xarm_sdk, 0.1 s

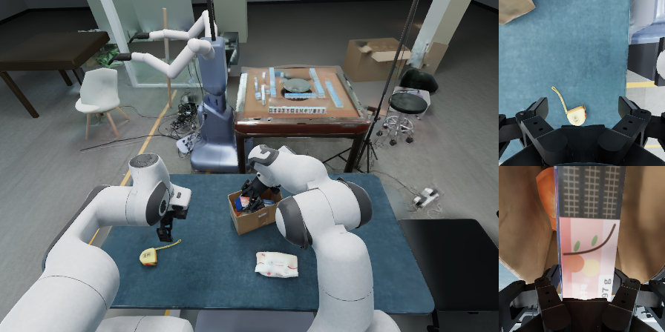R 558 30 151, -26 62 -74, -92 -38 0, 57. L 330 255 324, 0 3 -100, -100 2 0, 85. Camera -108 -36 1072, 70 3 -71, 2 -100 -3
right.set_servo_cartesian([557.9, 30.2, 150.9, 180.0, 41.9, -67.6])
right.set_gripper_position(565)
left.set_servo_cartesian([329.7, 255.0, 324.5, -179.8, 1.6, -91.4])
left.set_gripper_position(850)

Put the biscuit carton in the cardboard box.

right.set_servo_cartesian([557.9, 30.2, 150.9, 179.9, 41.9, -67.6])
right.set_gripper_position(703)
